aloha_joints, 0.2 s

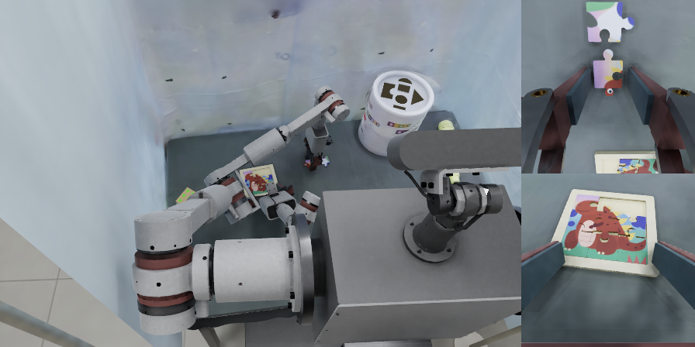R joints 120 -115 -148 -70 -20 73 48, 419 200 11, 70 22 -68, 29 -96 0, 78. L joints -127 -101 149 -73 -26 101 19, 517 44 15, 1 0 -100, -99 -16 -1, 38. Camera -206 237 1112, 53 -2 -85, -4 -100 0
[-2.220, -1.765, 2.598, -1.281, -0.457, 1.771, 0.340, 0.49, 2.097, -2.001, -2.587, -1.224, -0.354, 1.272, 0.837, 1.00]

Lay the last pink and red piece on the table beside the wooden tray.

[-2.232, -1.767, 2.592, -1.305, -0.465, 1.801, 0.334, 0.60, 2.104, -2.017, -2.565, -1.202, -0.337, 1.300, 0.825, 1.00]
